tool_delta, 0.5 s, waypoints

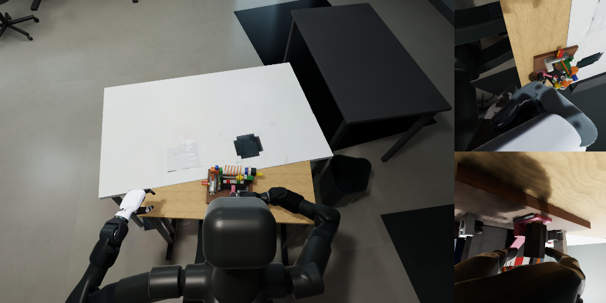R 37 1212 501, -59 50 63, -73 -1 -68, 33, tips -22 103 165, -24 156 181, -27 98 112, -47 103 114, -64 103 107. L -314 1079 417, 72 67 16, 5 -28 96, 45, tips 48 103 159, 50 171 163, 42 111 103, 62 113 95, 77 117 89. Camera 1272, 0 85 52, 100 0 0

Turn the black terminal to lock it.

R500505500505500503467t500503499i500495499m500500500 L500500500500500500505t500501500i500499500
